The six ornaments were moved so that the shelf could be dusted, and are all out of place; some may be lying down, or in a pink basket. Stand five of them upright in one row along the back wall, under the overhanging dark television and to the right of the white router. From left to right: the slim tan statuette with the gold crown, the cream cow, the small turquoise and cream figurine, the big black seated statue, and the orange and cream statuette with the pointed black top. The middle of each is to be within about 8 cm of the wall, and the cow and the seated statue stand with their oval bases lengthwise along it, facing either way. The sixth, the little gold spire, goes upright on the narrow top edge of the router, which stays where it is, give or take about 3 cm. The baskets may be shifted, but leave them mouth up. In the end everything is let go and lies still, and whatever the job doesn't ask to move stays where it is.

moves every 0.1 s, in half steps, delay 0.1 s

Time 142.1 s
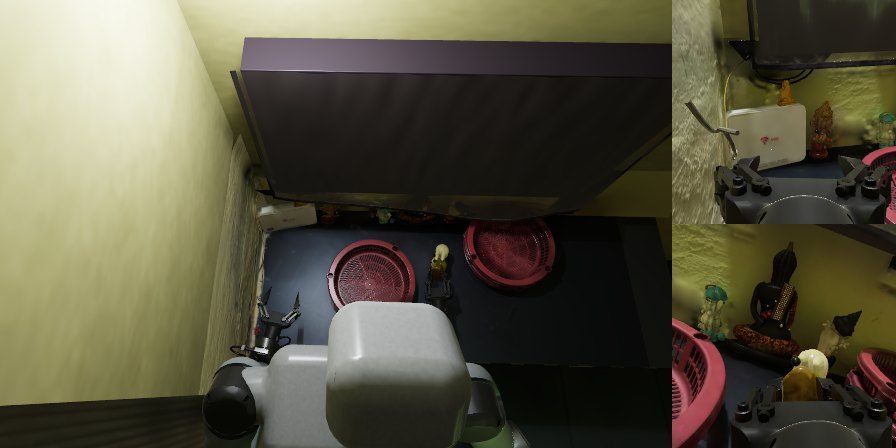C569 R584861354507524597594465502037e597781216 L457833329518526595598501481089e434762184

R501512482
R500514480498498498500
R500514480
R501514482
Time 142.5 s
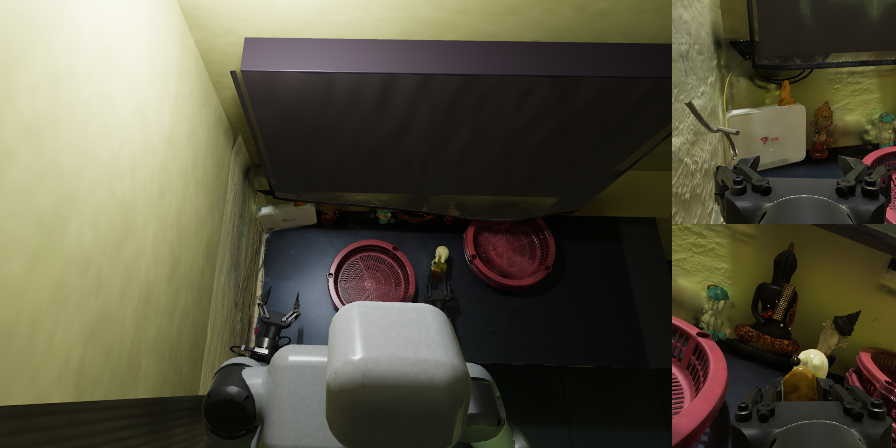C569 R584861352507524597594465502037e598780215 L457833329518526595598501481089e434762184

R503514481
R503516481
R502516479
R502518479
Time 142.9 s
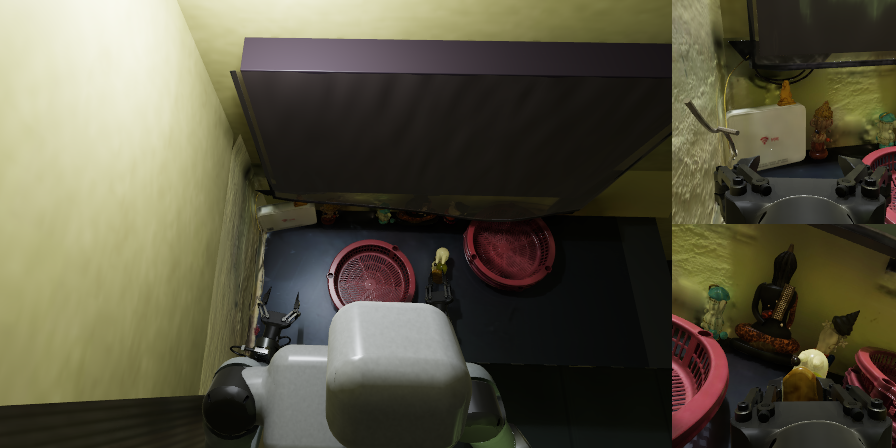C569 R584861351506524597594465502037e598779214 L457833329518526595598501481089e434762184

R502518479
R502518479e510494498
R502520477494500499500e510492498
R502522477494500499500
